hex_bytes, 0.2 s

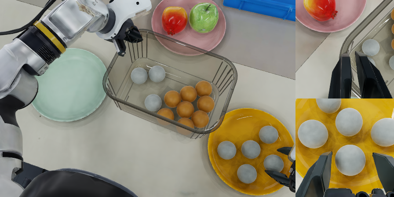R 273 658 114, -56 72 40, 59 2 80, 51. L -17 573 373, 56 80 21, 37 -1 -93, 7. Camera 695, 0 93 37, 100 0 0

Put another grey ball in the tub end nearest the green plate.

7E67FD84A7EB80180B5C8800800800800800800FFF
